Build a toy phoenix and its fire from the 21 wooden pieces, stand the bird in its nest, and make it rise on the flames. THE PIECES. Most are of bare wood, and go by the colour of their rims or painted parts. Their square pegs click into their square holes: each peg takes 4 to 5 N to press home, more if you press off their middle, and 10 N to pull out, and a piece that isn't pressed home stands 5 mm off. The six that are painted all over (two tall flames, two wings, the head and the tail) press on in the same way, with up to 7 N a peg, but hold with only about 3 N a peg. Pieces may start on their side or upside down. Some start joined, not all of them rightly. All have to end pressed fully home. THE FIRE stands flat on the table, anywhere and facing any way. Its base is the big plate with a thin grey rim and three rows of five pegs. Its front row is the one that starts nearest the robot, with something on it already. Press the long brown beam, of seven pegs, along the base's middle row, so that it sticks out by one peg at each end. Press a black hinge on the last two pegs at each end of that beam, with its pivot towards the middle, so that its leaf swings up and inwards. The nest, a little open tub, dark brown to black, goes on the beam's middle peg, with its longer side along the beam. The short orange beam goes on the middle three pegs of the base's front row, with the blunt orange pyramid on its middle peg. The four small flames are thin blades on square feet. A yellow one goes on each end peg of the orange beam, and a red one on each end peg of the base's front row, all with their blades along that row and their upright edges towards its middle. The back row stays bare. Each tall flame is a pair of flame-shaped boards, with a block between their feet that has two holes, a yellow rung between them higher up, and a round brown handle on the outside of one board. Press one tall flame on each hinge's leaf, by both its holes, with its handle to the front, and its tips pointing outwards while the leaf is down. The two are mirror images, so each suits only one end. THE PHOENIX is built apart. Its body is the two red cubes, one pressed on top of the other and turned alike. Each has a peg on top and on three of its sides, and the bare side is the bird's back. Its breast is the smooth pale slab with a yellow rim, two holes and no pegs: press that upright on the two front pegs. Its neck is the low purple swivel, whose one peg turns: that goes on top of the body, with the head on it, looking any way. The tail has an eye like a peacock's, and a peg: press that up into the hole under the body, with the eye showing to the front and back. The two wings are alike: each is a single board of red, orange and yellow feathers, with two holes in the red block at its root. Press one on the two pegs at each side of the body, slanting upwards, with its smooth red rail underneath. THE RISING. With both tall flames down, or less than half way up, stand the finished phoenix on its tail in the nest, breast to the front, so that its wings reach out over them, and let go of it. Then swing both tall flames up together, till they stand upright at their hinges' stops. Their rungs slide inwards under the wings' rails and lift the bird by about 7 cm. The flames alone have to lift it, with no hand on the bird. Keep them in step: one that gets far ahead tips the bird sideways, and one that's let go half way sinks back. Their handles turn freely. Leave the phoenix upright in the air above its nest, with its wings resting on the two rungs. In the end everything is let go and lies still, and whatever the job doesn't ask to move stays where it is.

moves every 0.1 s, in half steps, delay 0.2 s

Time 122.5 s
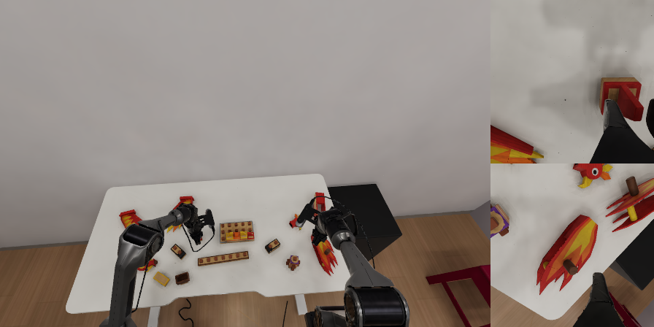C551 R569713337518594530555465575047 L442763350500600500533500406026

L498516502
L498512502
L498506502
L498502504
hold
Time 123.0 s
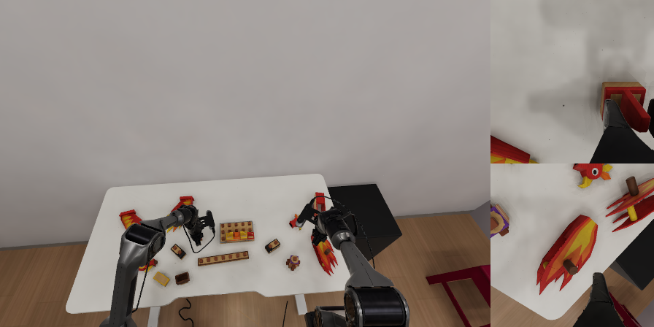C551 R569713337518594530555465575047 L442766350500600500533500406026

hold
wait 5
L500498502500500500474
L500498502500500500474
L498498502500500500489
hold
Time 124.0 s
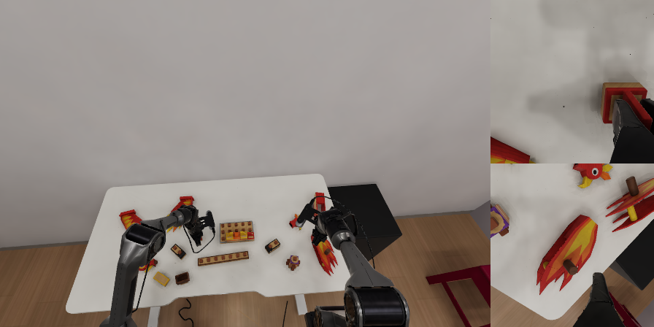C551 R569713337518594530555465575047 L442766350500600500533500406005

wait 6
R493510515496486496500 L502480500
R487518531493472491500 L502462498
R480526545489462487500 L514436499502502498496
R476528554489456485500 L528420498504506496496
R483518543493468489500 L526440496504508496496
